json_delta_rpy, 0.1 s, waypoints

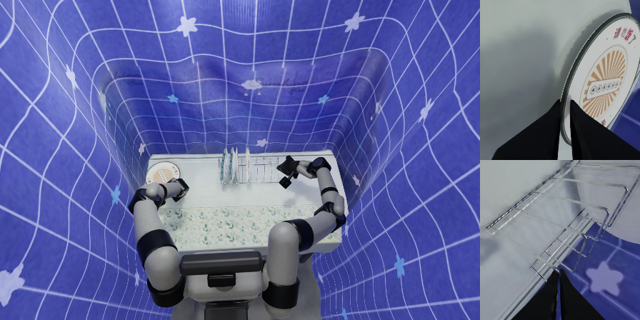R 529 -259 105, 40 58 -71, 33 63 70, 2. L 496 280 16, 50 42 -76, 59 48 65, 9. Camera -124 -36 1270, 52 -3 -85, -6 -100 0

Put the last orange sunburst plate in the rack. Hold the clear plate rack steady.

{"right": {"position": {"x": -0.1, "y": -1.0, "z": -0.5}, "rotation": {"roll": -0.5, "pitch": 0.5, "yaw": 0.1}, "grip": 0.00}, "left": {"position": {"x": 13.3, "y": 7.7, "z": 74.7}, "rotation": {"roll": -0.1, "pitch": 0.1, "yaw": 0.0}, "grip": 0.00}}
